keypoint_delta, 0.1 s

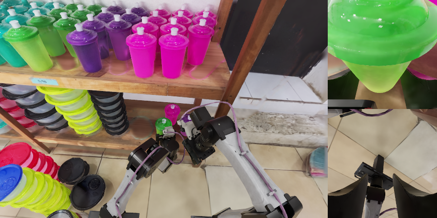R 162 623 264, -16 98 13, 83 6 56, 45. L 17 818 513, -26 5 96, 97 3 26, 68. Camera 849, 2 75 66, 100 -3 0

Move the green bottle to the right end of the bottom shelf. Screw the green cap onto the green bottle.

R500500500496499498504500503 L499500504460498489539501510
